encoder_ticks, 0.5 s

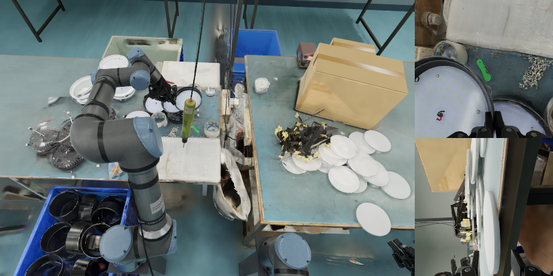R joints -183 -145 -79 -124 151 -80, 73 -831 14, 90 43 -10, -9 -4 -99, 38. L joints -79 -117 -78 -81 65 181, 680 189 197, -1 -44 -90, -21 88 -43, 8. Camera -128 8 1072, 56 0 -83, 3 -100 3
-38,400,1144,636,3764,1138,38,1152,720,1159,1126,2782,4102,8

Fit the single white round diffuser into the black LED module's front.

-5,362,1149,529,3805,1012,38,1023,688,1156,1110,2846,4026,0
